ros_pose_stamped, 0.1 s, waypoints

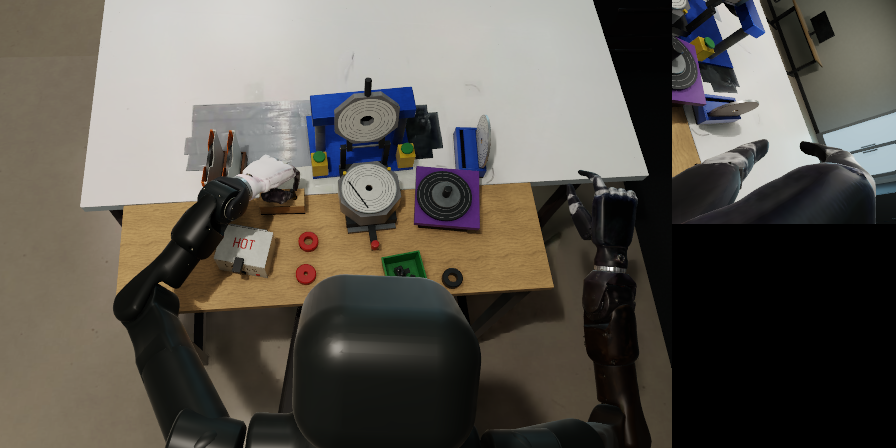R 493 -381 257, 86 45 -26, 41 -30 86, 25, tips -19 84 181, -20 129 191, -27 87 128, -44 92 126, -64 97 121. L 529 150 72, -6 -33 -94, 89 -44 10, 11, tips -2 108 162, -3 146 167, 13 111 115, 30 104 112, 46 110 111. Camera -16 42 1180, 40 1 -92, 5 -100 1
right_pose: {position: {x: 0.4932, y: -0.3813, z: 0.2574}, orientation: {x: 0.558, y: 0.563, z: 0.581, w: 0.184}}
right_gripper: {position: 0.0253}
right_thumb: {thumb_x: -0.0191, thumb_y: 0.0843, thumb_z: 0.1814}
right_index: {index_x: -0.0198, index_y: 0.1286, index_z: 0.1906}
right_middle: {middle_x: -0.0267, middle_y: 0.0868, middle_z: 0.1277}
right_ring: {ring_x: -0.0442, ring_y: 0.0920, ring_z: 0.1255}
right_little: {little_x: -0.0639, little_y: 0.0969, little_z: 0.1208}
left_pose: {position: {x: 0.5293, y: 0.1496, z: 0.0725}, orientation: {x: 0.841, y: 0.513, z: -0.113, w: 0.128}}
left_gripper: {position: 0.0105}
left_thumb: {thumb_x: -0.0021, thumb_y: 0.1082, thumb_z: 0.1618}
left_index: {index_x: -0.0035, index_y: 0.1461, index_z: 0.1673}
left_middle: {middle_x: 0.0127, middle_y: 0.1111, middle_z: 0.1150}
left_ring: {ring_x: 0.0298, ring_y: 0.1044, ring_z: 0.1121}
left_little: {little_x: 0.0458, little_y: 0.1098, little_z: 0.1115}

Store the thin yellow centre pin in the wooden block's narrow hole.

right_pose: {position: {x: 0.4928, y: -0.3790, z: 0.2569}, orientation: {x: 0.559, y: 0.563, z: 0.581, w: 0.183}}
right_gripper: {position: 0.0308}
right_thumb: {thumb_x: -0.0191, thumb_y: 0.0854, thumb_z: 0.1811}
right_index: {index_x: -0.0199, index_y: 0.1274, index_z: 0.1904}
left_pose: {position: {x: 0.5257, y: 0.1535, z: 0.0727}, orientation: {x: 0.840, y: 0.517, z: -0.114, w: 0.121}}
left_gripper: {position: 0.0000}
left_thumb: {thumb_x: -0.0021, thumb_y: 0.1080, thumb_z: 0.1618}
left_index: {index_x: -0.0035, index_y: 0.1459, index_z: 0.1673}
